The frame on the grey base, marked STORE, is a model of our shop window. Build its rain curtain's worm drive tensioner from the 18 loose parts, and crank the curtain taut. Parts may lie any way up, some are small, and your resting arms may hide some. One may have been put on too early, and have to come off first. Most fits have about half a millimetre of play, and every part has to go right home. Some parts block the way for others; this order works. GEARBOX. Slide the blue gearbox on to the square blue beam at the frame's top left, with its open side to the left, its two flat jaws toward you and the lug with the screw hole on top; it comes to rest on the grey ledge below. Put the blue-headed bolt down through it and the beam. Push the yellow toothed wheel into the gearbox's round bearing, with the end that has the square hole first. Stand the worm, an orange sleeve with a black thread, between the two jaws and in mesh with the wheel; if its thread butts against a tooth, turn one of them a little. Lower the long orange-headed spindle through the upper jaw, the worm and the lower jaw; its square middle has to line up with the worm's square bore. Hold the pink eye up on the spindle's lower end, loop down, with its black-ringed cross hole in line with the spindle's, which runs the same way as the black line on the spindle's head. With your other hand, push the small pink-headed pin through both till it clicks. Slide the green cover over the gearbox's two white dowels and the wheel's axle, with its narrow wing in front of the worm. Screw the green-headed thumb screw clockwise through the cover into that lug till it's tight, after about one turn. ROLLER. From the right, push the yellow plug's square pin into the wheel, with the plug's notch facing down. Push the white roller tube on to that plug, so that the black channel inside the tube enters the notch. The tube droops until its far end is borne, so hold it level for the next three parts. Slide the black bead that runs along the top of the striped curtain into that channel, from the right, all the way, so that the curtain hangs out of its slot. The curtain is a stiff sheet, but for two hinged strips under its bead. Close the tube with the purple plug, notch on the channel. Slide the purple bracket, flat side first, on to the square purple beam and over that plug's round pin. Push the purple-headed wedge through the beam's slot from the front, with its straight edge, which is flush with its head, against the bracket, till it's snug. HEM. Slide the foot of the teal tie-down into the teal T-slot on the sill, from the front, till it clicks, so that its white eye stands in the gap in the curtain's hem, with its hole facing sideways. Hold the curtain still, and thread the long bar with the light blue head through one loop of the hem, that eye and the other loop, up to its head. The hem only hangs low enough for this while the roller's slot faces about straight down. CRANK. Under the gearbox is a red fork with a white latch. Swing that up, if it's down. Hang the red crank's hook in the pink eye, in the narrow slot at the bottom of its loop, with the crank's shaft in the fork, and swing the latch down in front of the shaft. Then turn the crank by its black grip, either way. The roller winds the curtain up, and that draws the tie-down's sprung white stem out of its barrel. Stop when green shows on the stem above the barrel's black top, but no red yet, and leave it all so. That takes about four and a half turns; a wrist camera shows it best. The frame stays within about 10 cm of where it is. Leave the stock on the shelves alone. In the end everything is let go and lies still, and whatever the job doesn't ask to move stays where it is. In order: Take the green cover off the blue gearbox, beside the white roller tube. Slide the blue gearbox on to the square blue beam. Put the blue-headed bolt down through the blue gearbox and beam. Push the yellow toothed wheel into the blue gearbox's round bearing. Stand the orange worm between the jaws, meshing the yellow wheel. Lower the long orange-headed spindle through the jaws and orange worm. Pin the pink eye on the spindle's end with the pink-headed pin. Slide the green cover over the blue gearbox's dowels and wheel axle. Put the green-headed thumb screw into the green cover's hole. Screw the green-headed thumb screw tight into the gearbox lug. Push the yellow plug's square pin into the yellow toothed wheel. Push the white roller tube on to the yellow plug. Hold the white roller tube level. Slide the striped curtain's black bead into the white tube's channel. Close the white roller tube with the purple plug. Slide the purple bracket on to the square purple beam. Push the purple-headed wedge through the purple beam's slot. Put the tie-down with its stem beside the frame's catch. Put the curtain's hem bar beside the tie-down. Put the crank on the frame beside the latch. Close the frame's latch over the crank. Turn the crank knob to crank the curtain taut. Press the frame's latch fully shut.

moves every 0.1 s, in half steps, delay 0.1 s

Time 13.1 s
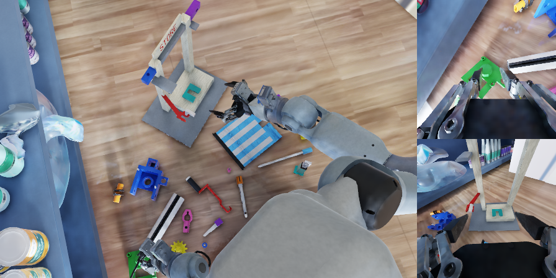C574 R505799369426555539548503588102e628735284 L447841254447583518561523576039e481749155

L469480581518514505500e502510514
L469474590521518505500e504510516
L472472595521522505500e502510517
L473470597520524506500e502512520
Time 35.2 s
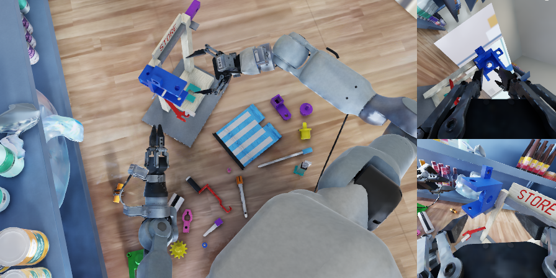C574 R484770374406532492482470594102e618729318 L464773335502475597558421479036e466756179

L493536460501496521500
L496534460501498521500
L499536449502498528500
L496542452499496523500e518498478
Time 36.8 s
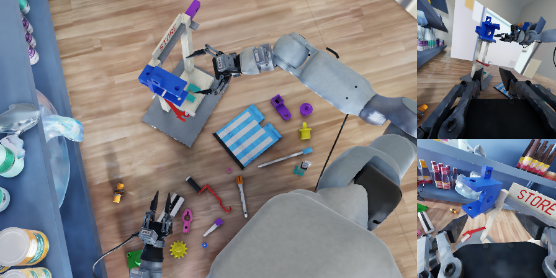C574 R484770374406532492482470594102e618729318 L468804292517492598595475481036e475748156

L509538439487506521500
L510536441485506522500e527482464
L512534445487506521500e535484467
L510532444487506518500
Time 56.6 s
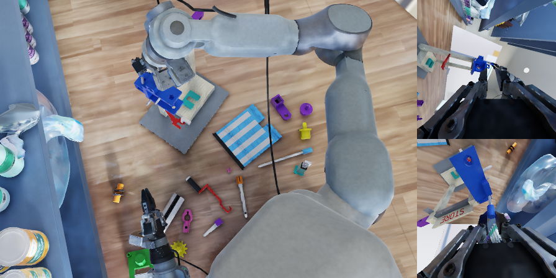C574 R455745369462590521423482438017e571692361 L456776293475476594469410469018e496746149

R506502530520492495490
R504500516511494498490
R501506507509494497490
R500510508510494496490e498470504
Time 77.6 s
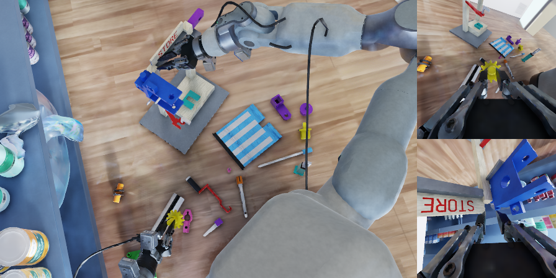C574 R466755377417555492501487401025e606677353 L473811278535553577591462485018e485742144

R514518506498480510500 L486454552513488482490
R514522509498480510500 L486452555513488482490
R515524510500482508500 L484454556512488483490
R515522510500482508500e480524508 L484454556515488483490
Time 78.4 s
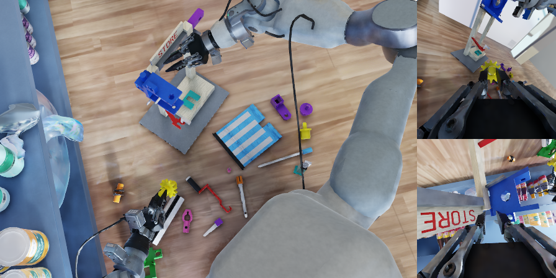C574 R470759376415542468530487405025e598683356 L468795297533532589582444490018e490750156

R511520503498482510500 L485452560515490483490
R510518510500490506500 L487470539509494489490
R505510511 L489474538507494490490e487510521
R501502507 L487464551510492485490e481512526
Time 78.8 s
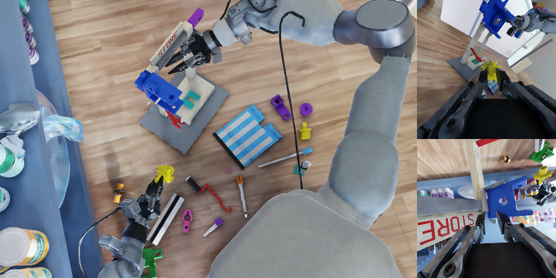C574 R471762377416538460538488408025e594686357 L465787306530522593577437490018e491754163

L491458561513494485490
L494476541507496490490
L494476541509496489490
L491468552510496485490e478512532
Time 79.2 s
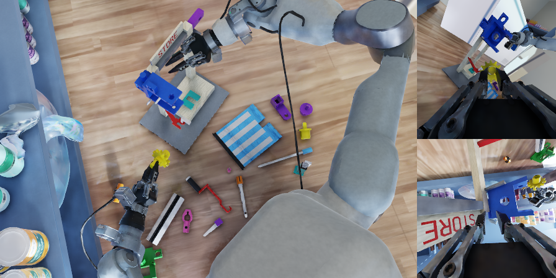C574 R471762377416538460538488408025e594686357 L463781316527513595572431488018e489756169

L488458563513494482490e470512539
L494478541507498490490
L499482542509498489490
L493474556513496482490
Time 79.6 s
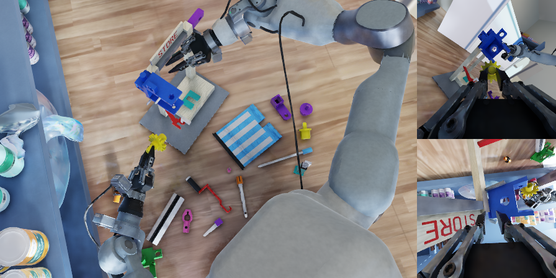C574 R471762377416538460538488408025e594686357 L460775325525503597565426485018e486758176

L492464568516494479490e476510547
L492474562513494479490e468506541
L500488552510498482490
L500492544510498485490
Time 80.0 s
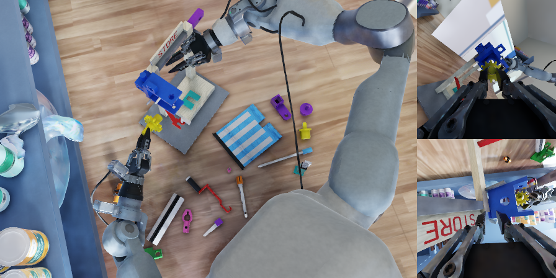C574 R471762377416538460538488408025e594686357 L458768337520489597554419479018e483760184

L499492537509498486490e479502530
L499496520504500493490e467498509
L505504517503502494490
L504504519505500490490
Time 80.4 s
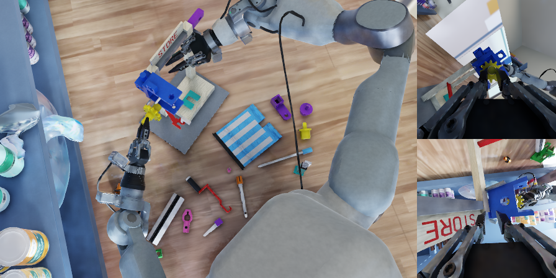C574 R471762377416538460538488408025e594686357 L458767342518483597549416476018e480761189

L504504521506498489490e483500516
L502504517506498492490e471498510
L507508516503502494490
L507504516503502492490
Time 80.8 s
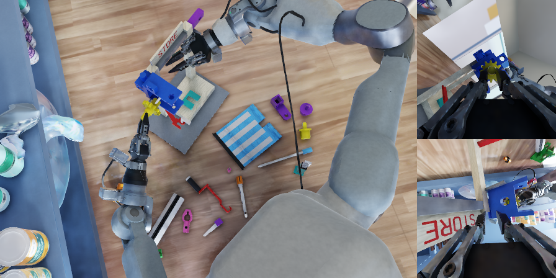C574 R471762377416538460538488408025e594686357 L458767346516478596544414473018e478761192

L502502517505500490490
L502502511503500494490e476496506
L501502504e472496496
L506504500
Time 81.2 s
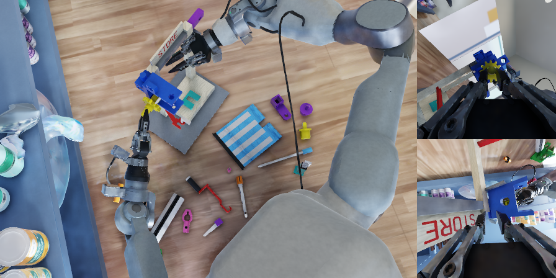C574 R471762377416538460538488408025e594686357 L457767348514475596540413471018e476761194

L507502502
hold
hold
hold
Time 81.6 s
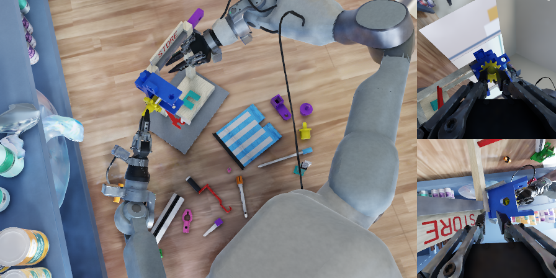C574 R471762377416538460538488408025e594686357 L458767348515475596540413471018e475760194

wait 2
L505500506
L509502513499502499490
L512502516499504499490
L510500510e470494503
L507500507e466492499
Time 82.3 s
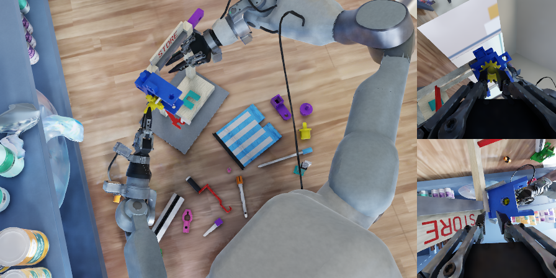C574 R471762377416538460538488408025e594686357 L459767350515475596539412471018e474760196

L511504506
L510502507
L507502507
L505500509e481496504
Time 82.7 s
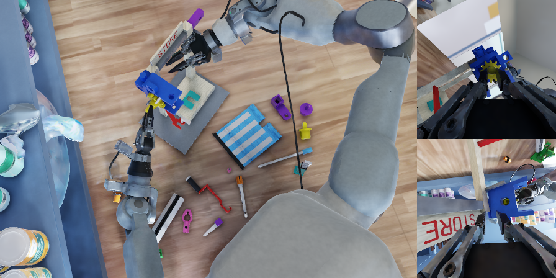C574 R471762377416538460538488408025e594686357 L460767351516476596539413471018e470759196

L508500509e479494504
L504500504
hold
hold
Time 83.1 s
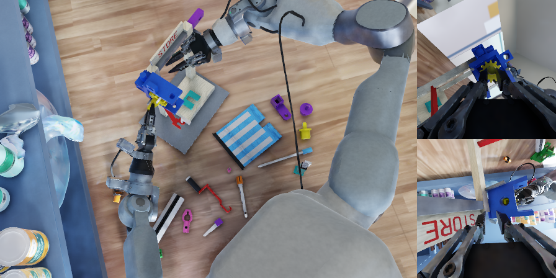C574 R471762377416538460538488408025e594686357 L461767353516476596539413471018e468759197

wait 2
L505500506
L510500510500496500490
L512500513
L511500512e493498504
L511500512e484496507
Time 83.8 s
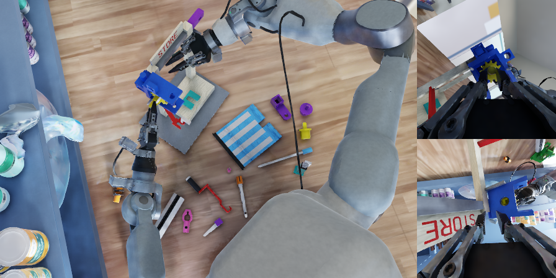C574 R471762377416538460538488408025e594686357 L463767355514475596539412472018e469759198

L511500514
L508500509
L504500504
hold
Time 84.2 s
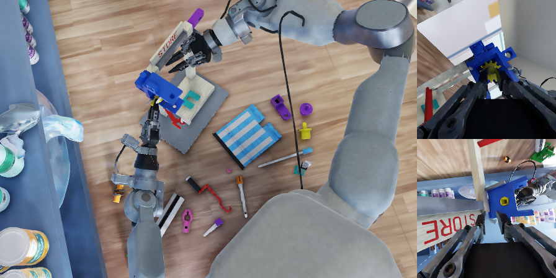C574 R471762377416538460538488408025e594686357 L464767356514476596540413472018e467759199

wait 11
L501500501500498500490
hold
hold
hold
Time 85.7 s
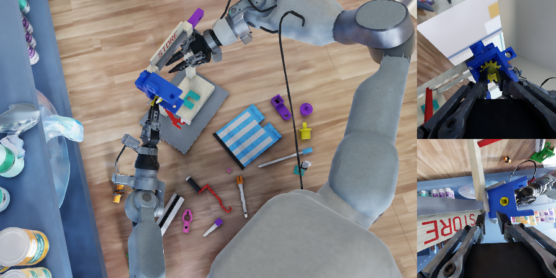C574 R471762377416538460538488408025e594686357 L464767356514475596540413472018e467759199

Le480494497
Le476492498
hold
hold
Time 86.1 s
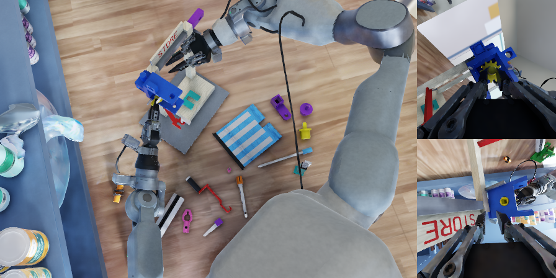C574 R471762377416538460538488408025e594686357 L464767356513475596540413472018e465758199

hold
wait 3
L501500501499500501514
L501500501499500501512
L503500500500500500510
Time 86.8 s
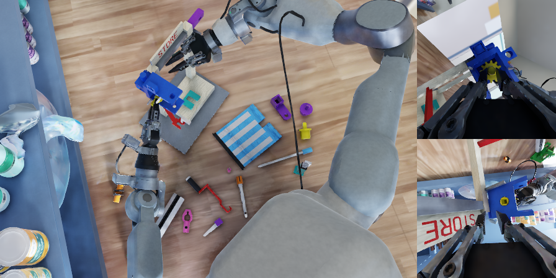C574 R471762377416538460538488408025e594686357 L464768356513476596540413473027e465758198

hold
hold
hold
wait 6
L495506477500500500518
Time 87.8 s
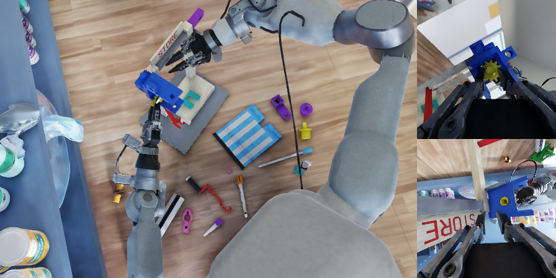C574 R471762377416538460538488408025e594686357 L464768356513476596540413472028e465758197

L492512453500500500518
L488518437497498500513
L488516437
L513510441507502502500
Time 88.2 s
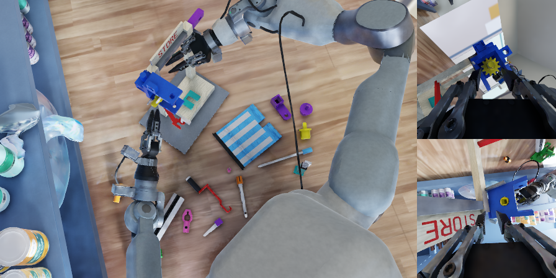C574 R471762377416538460538488408025e594686357 L463770346513476596540412473046e465757190

L536508445511506503500
L550516445510510505500
L532514464506506503500
L531514466507506504500
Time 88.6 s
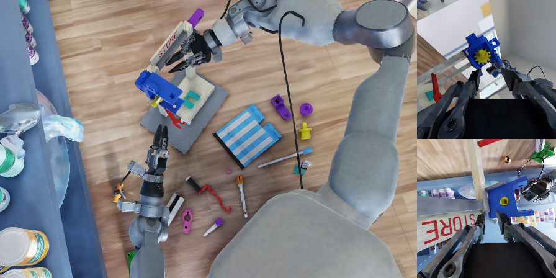C574 R471762377416538460538488408025e594686357 L470771336518469593541416465046e466757184

L542510455511508506500
L551520444511508506500
L534518463506506503500
L532518464504506504500
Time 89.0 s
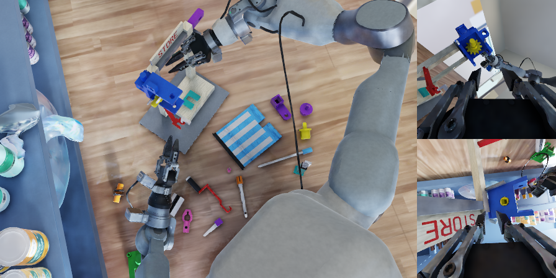C574 R471762377416538460538488408025e594686357 L479773327524463590542420456046e468757181

L540514455510508507500
L550522445511508509500
L532518464505504506500
L532516467507506507500
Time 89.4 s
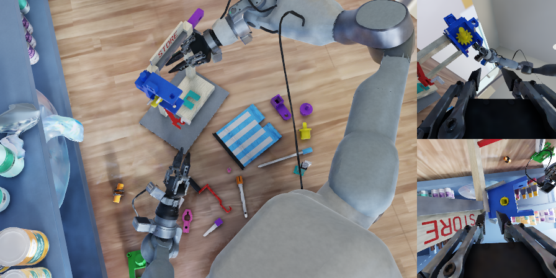C574 R471762377416538460538488408025e594686357 L486775319530458586543426449046e470757180

L542514455512508510500
L550524448512508510500e520504495
L532518467505504506500e516502496
L527518467505502509500
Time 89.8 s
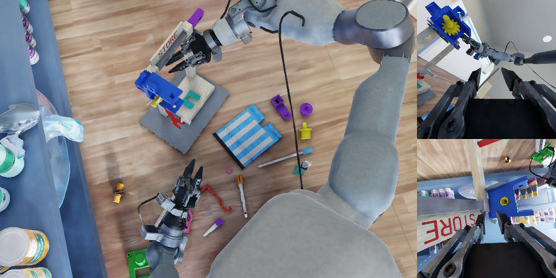C574 R471762377416538460538488408025e594686357 L495777310537453580545433441046e472757179

L535518456511504514500
L547528445511506514500
L529522464505504509500
L527524467505502514500
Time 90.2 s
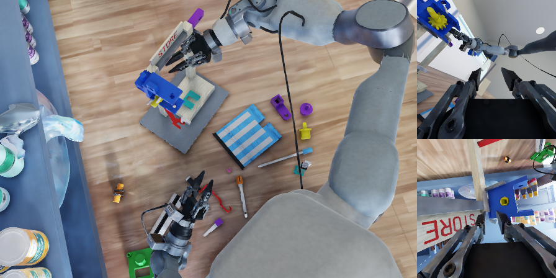C574 R471762377416538460538488408025e594686357 L502780301543451576549442435046e473757177

L533528456509500522500
L537536446508500523500
L531544446503496527500
L523550448503492533500
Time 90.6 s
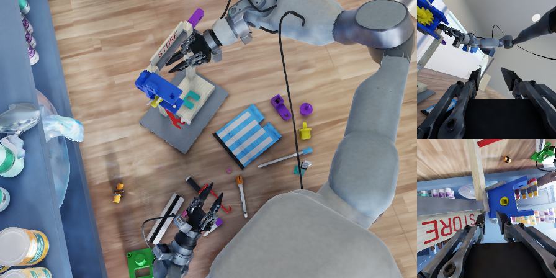C574 R471762377416538460538488408025e594686357 L509786292551455573559456432046e474756174

L510532466499494520500
L495528477497490520500
L488536478495486530500
L477544475489482532500e524480441
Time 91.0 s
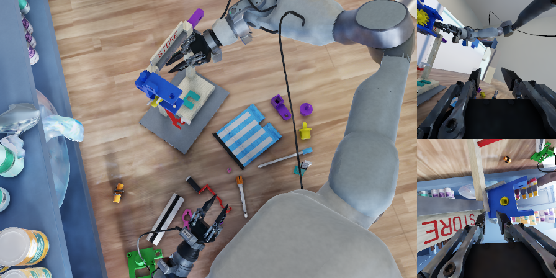C574 R471762377416538460538488408025e594686357 L510794286553466578571467437046e475754167

L470540479488480531500e540480440
L455536487486478529500
L451536491484480529500
L446534495482480528500e531478454
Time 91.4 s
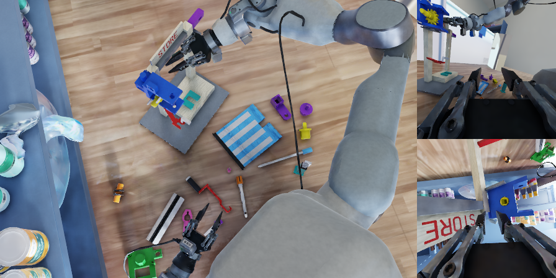C574 R471762377416538460538488408025e594686357 L503804283548487587584478451046e479749156

L448532497482480528500e542480460
L438532501481478526500
L433530502481482526500
L432530501479484528500
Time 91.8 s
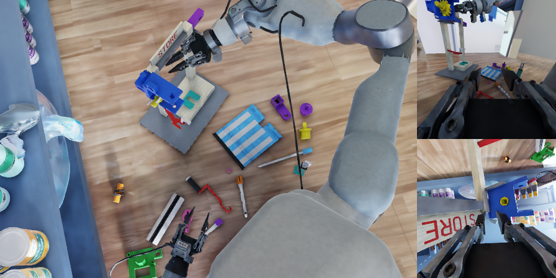C574 R471762377416538460538488408025e594686357 L493812283537508593593490464046e484745149

L432530504479482528500e521486478
L432528504478484526500e523490484
L429528506477484525500
L449512507488488517500
